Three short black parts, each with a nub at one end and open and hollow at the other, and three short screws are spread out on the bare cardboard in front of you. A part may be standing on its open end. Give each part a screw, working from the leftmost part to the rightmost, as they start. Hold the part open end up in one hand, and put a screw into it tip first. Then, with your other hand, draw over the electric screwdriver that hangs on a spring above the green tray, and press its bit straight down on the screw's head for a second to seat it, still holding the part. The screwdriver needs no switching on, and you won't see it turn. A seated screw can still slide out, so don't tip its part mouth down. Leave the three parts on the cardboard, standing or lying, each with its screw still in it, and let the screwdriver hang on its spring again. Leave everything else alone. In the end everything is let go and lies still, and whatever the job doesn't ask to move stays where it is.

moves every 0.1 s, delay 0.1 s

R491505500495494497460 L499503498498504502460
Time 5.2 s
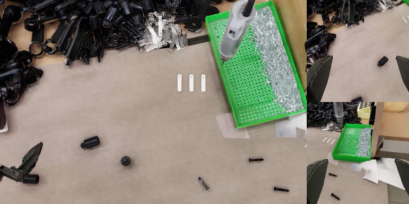C577 R570665258464529589593505537082e558665186 L435669279535559573591494460082e429667217

R482511500491488493460 L498507496495508504460
R475515499487484490460 L498509494493511505474
R474517498486484490477 L498508494493511505493
R474517497486484491489 L498508495494511505500e490483490
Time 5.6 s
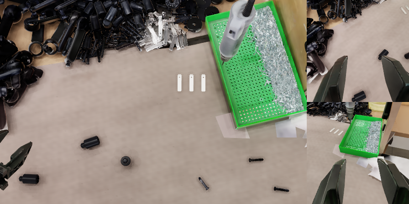C577 R564668259455540580587501549033e561663186 L434672277539565566588495453043e428665216

R475517497486484491500 L498508495494512506500e489481490
R475517497486483490500e522481507 L499507495494512505500
R475518497487484489500e523480511 L499506496495512504500
R475517498488484489500 L498508495494511505500
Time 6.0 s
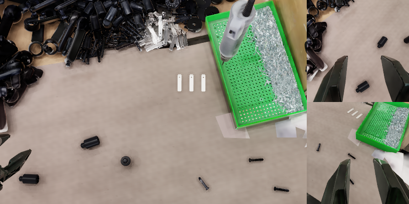C577 R555673258447558562575500566027e568657189 L433675275542572555581497442042e425659213

R474517497489484490500 L498508494494511505500
R475516498489484488500 L497508494494511506500e492479495
R476517497490485487500 L496508494494511507500e492477495
R477517497490485486500 L498507495495512506500
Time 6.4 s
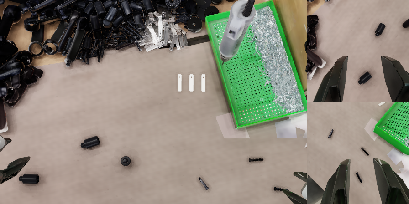C577 R546678258445572542560499580027e576651196 L432679273543580542573496432042e423655213

R477518496490485487500 L498506497497512505500
R477519495490485486500e512480547 L497507496496511506500
R478520494490486486500e506482552 L496508495496511507500e496482501
R478521492490486485500 L495508495496511508500e496480500
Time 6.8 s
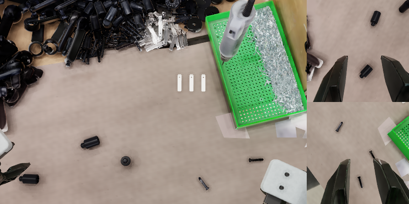C577 R537682259452584526542496591027e581647213 L431681271543585531563497423042e421649212

R479522490490486485500 L497506496497511507500
R481524488490486482500 L498505498498511506500
R484525488491486481500 L496506496497511507500
R485523491493486480500e468493557 L495508495497511509500
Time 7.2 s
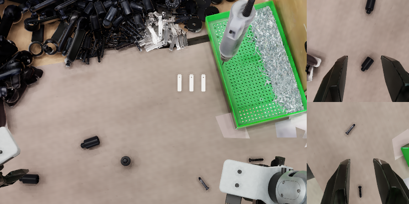C577 R527687259463592512521496598027e576645234 L430685269539590522553498415042e420644213

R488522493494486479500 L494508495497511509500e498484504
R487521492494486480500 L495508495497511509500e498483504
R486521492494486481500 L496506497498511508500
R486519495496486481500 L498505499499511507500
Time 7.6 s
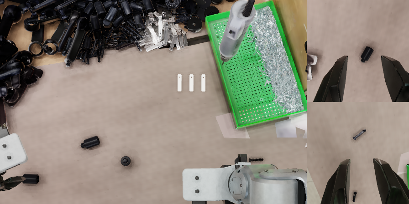C577 R519693258482598503500497600027e563642253 L429688266531594511541498409042e419640214

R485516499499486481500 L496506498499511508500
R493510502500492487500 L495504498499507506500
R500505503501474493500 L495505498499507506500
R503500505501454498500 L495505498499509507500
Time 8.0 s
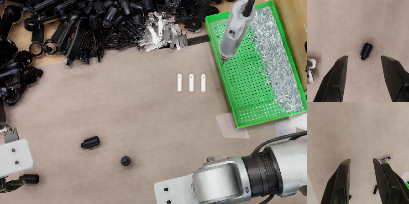C577 R514698256500600498482502598027e548638261 L428690265526596506531498405042e419638215

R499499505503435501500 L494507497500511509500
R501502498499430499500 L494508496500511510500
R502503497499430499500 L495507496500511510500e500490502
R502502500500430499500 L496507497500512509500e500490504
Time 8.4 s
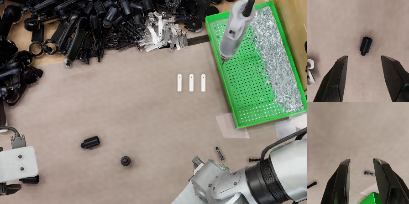C577 R514698257500600499423500564027e547623261 L426693263517599502520499402042e419637215

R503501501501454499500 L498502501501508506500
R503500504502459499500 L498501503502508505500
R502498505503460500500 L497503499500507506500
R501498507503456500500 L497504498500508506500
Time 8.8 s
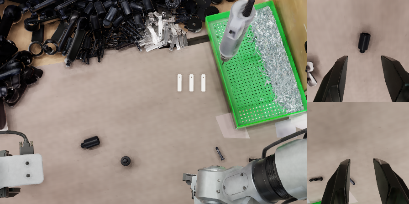C577 R515699255500600497400500509027e547618260 L426695262510600500510499401042e419635216

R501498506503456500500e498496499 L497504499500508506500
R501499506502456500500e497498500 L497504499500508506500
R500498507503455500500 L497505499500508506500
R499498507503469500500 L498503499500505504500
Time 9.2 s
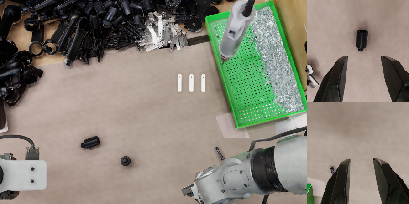C577 R515699255500600497409499458027e546617260 L425697261503600499502499400042e419634217

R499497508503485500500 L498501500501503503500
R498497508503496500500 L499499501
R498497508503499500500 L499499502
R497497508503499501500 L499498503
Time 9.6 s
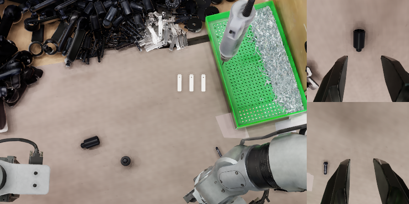C577 R516699255501600496419498441027e544617260 L425698260500600498498498400042e419634217

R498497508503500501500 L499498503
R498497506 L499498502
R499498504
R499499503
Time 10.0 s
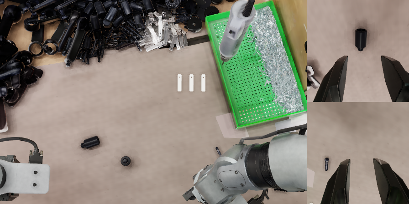C577 R515698256500600498420499440027e544616260 L424698261500600499497499400042e419634217

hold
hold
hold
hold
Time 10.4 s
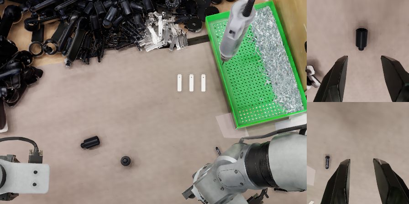C577 R515698257500600499420499441027e544616260 L424698261500600500497500400042e419633217

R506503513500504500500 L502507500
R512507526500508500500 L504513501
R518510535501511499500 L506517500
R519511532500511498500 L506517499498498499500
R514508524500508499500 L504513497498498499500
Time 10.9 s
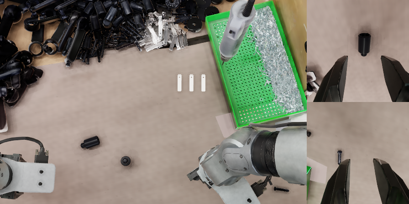C577 R518700265499600500415499448027e545617260 L426701262499600501495501400042e420632221

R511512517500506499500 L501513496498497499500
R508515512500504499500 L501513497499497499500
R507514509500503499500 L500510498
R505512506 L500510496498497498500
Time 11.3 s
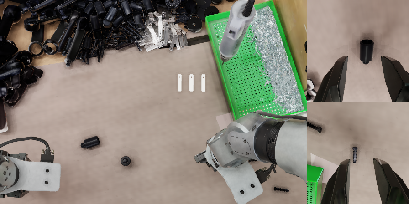C577 R521704271499600500411499454027e545620261 L427705262498600500495499400042e422627227

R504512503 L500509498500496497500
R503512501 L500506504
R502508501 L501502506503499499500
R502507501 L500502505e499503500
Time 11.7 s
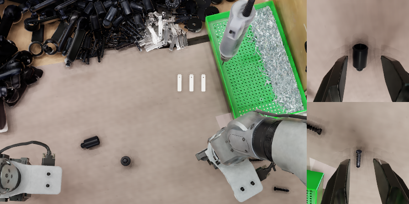C577 R522707272500600499411499455027e545623262 L427708260499600497497497400042e424624233

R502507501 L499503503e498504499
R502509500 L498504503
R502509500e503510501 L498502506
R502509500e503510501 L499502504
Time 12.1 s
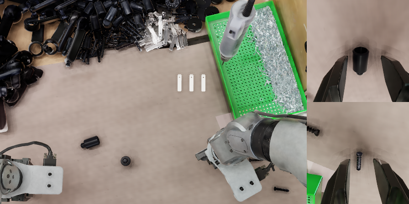C577 R522709272500600499411499455027e545625262 L427710260500600498497498400042e425625234

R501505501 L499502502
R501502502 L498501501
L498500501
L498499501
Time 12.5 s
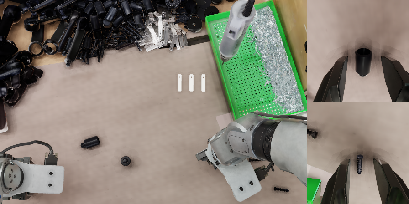C577 R522711272499600499411499455027e545626262 L427710261499600499497499400042e425625235

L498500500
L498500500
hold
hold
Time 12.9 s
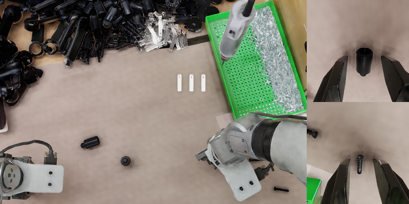C577 R522711272500600499411499455027e545626262 L427710261499600499497499400042e425625235

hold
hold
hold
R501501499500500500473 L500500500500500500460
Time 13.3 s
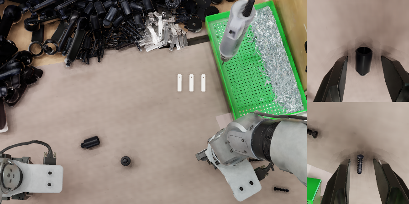C577 R522711272500600499411499455027e545627262 L427710261499600499498499400042e425625235

R501501499500500500473 L500500500500500500460
R498501497499500501486 L500500500500500500472
R499498497 L500500500500500500481
R499498499 L500500500500500500481
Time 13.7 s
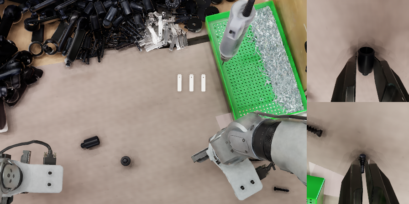C577 R523711273501600501411501455005e546627262 L426710261499600499498499400019e425625235

R499498497 L500500500500500500481
hold
hold
R499490500500507500497 L502490501500497495490
R499482500500515500497 L505479503501495491490
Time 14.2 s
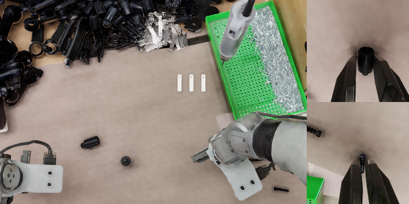C577 R523711273501600500410501456005e546626262 L427710261500600499499499400019e424626233

R498476500499520501497 L506477501502494488490
R497476499499521501497 L507482497500496489490
R497484499500534501497 L506486499500497490490
R497492499500548501497 L506486505502497490490
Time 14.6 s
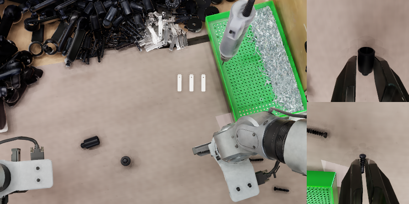C577 R523704273501600500403501477005e549622261 L429703261516599502509501400019e420631221

R497496499500559501497 L507489506504496488490
R498498499499561501497e516513496 L508491506504494487490
R498498500500562501497e513516497 L508493506503494487490
R497497501501562501497 L508494506503494487490
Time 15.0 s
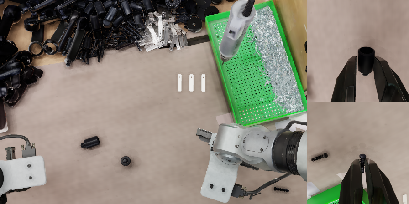C577 R523703272501600500409501542005e553624259 L431700263530595507516503401019e419634217

R497495502501561500497 L508495504503494486490
R499496501500561500497 L508495503503494486490
R496492503498544506497 L509495503503494486490
R494488505497528513497 L509495503502494487490
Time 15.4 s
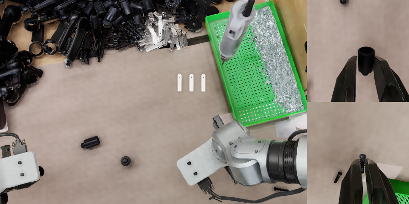C577 R523703272500600499459501591004e555630259 L434699264544589514525503403019e419637216

R491485507498516518497e524505487 L510495504502494487490
R488485506498513520497e523506486 L510495504503494487490
R486483508499512520497 L511495505503494486490
R486482509499511521497 L513495505503495486490
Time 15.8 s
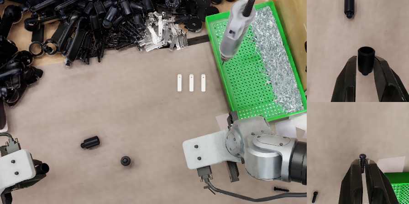C577 R522700273482598497483500599004e562632255 L437698266556580521533501406019e419640214

R486483508499511521497 L516494507503495486490
R486483509500512521497 L518495507503496486490
R486482509501512521497 L525494510504497486490
R487482510502512521497 L531494513505497487490
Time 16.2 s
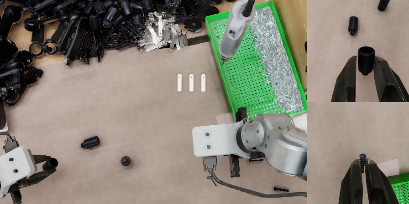C577 R519697275461592499498501600004e568633250 L442696269567568528539499408019e420645213

R487481510503512521497 L536495514506498487490
R487480510504512521497 L540495515506499486490e506522502
R487480510505513521497 L541495515506499486490
R488480510506513521497 L541496514505499488490
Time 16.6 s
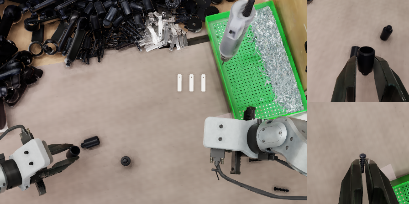C577 R517693277442581508515500599004e573635245 L455694275577553536543499410019e421652214

R487479510506512521497 L540497513505500489490
R487478510507512521497 L540497514506500489490
R488477510508512521497e508511484 L540497513506500488490
R489477510509512521497e507512484 L540497513506500488490
